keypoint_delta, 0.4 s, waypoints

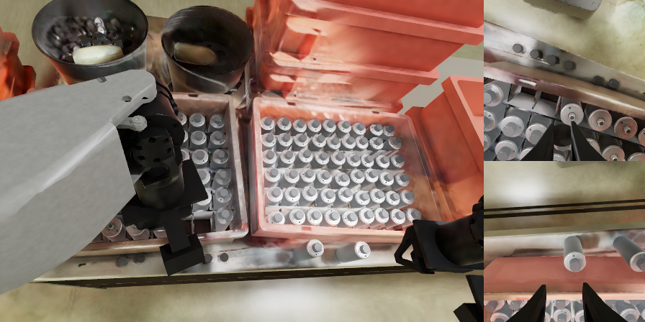R 369 425 59, 0 100 -7, -100 0 1, 31. L -26 434 104, 10 97 -21, -92 1 -39, 14. Camera 602, 18 88 44, 98 -20 0

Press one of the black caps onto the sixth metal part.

R500500500505500500496500500 L474514517503500505493500501
